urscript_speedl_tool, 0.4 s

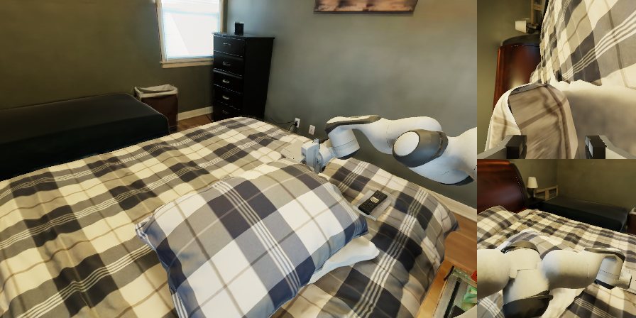R 291 547 860, -84 27 -48, 23 96 15, 47. Camera 753, 3 51 86, 100 -5 0

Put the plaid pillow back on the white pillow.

speedl(in_tool([-0.002, 0.088, 0.003, 0.15, 0.24, 0.09]), a=5)
rq_move(215)
